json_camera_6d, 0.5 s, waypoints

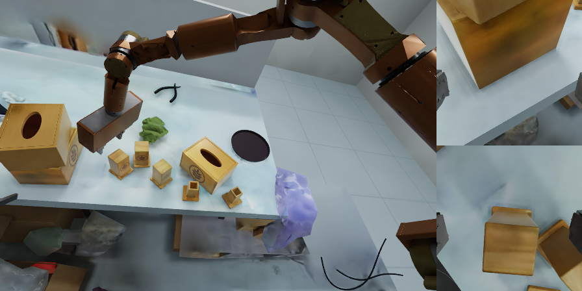R -312 -8 596, -45 49 74, 43 -61 67, 62. L -528 106 499, 24 -21 95, 86 50 -11, 70. Base. Head -27 53. Camera 642, 25 -63 -74
{"right": {"position": [-0.312, -0.008, 0.596], "rotation": [-0.782, -0.620, -0.062, 0.431, -0.610, 0.665], "gripper": 0.062}, "left": {"position": [-0.528, 0.106, 0.499], "rotation": [0.451, -0.841, -0.299, 0.859, 0.500, -0.111], "gripper": 0.070}, "base": [0.000, 0.000, 0.000], "head": [-0.476, 0.919]}

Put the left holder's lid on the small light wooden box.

{"right": {"position": [-0.305, 0.000, 0.599], "rotation": [-0.755, -0.654, 0.055, 0.528, -0.555, 0.643], "gripper": 0.062}, "left": {"position": [-0.404, 0.178, 0.529], "rotation": [0.297, -0.854, -0.427, 0.955, 0.276, 0.112], "gripper": 0.070}, "base": [0.000, 0.000, 0.003], "head": [-0.475, 0.919]}
